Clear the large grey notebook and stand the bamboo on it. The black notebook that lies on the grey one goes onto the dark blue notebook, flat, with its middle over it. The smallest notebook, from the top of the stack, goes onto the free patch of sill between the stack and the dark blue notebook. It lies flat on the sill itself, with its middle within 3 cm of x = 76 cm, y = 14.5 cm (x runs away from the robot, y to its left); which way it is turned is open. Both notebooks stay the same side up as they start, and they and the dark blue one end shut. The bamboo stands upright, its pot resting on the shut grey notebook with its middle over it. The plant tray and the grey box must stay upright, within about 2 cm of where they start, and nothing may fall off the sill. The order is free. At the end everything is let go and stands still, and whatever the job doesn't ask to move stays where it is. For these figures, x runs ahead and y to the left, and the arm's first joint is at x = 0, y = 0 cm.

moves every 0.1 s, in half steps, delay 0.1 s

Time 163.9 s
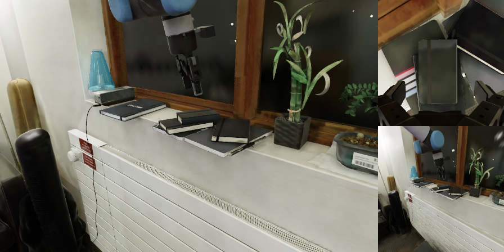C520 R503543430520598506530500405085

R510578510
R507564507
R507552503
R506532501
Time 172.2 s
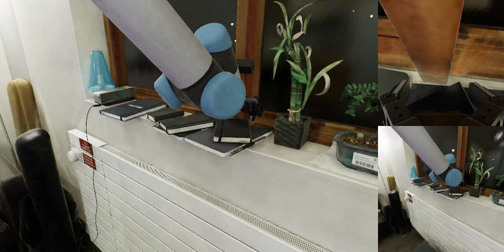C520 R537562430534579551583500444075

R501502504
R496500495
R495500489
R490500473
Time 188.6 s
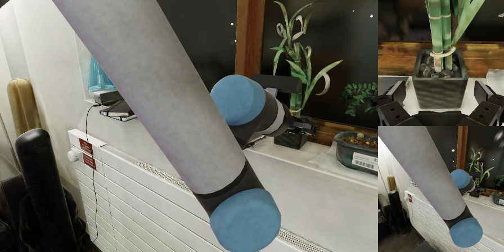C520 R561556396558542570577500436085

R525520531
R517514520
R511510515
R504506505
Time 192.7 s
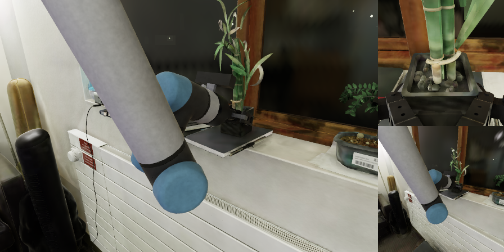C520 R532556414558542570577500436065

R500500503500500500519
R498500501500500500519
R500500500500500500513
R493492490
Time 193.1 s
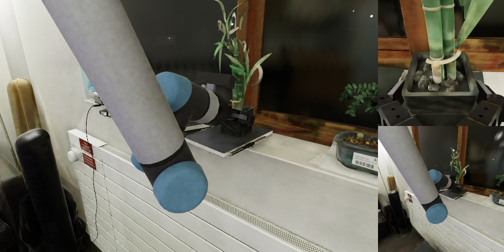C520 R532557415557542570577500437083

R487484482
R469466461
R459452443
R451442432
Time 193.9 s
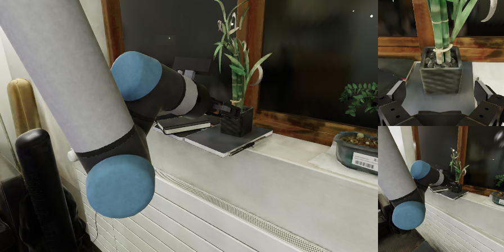C520 R520547400557543570577501437084

R493478483
R500484493
R499486496
R500488497
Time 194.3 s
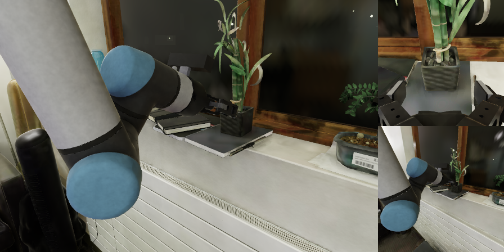C520 R518545397557543570577501437084

R500488497
R503488498
R503488498
R502492499
R502494499
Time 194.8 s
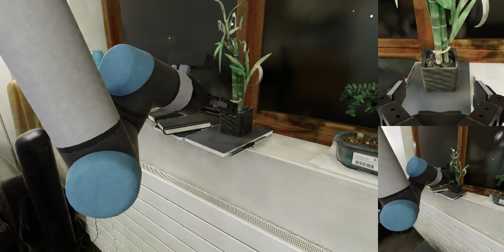C520 R518544397557543570577500437084

hold
hold
hold
hold
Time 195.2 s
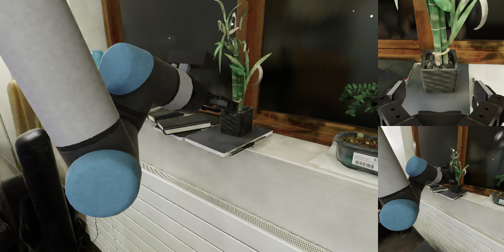C520 R518543397558542570577500437084

hold
hold
hold
hold
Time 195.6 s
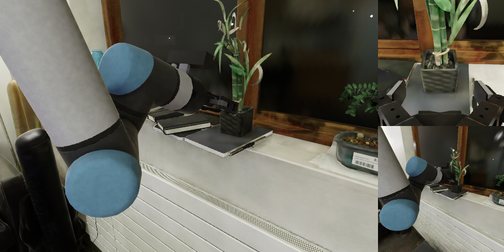C520 R518543397558542570577500437084

hold
hold
hold
hold
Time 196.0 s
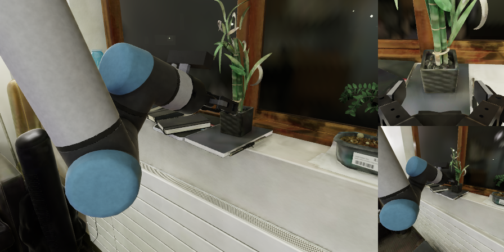C520 R518543397557542570577500437084

hold
hold
hold
hold
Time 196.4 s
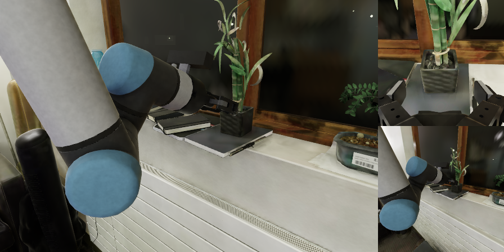C520 R518543397557542570577500437084

done
